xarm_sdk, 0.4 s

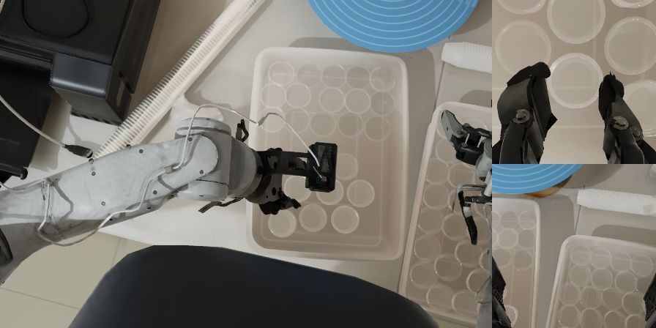R 454 -286 224, 81 12 -58, 15 -99 0, 120. L 332 -50 37, 8 -55 -83, -99 -13 0, 39. Camera 183 -1 1029, 17 3 -98, 20 -98 0
right.set_servo_cartesian([454.4, -285.5, 223.9, 179.7, -54.5, 8.7])
right.set_gripper_position(850)
left.set_servo_cartesian([331.6, -50.3, 37.4, -179.8, -34.1, -82.4])
left.set_gripper_position(277)

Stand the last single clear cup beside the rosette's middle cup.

right.set_servo_cartesian([454.4, -285.5, 223.7, 179.8, -54.5, 8.6])
left.set_servo_cartesian([330.6, -52.3, 34.7, -180.2, -33.9, -82.1])
left.set_gripper_position(383)
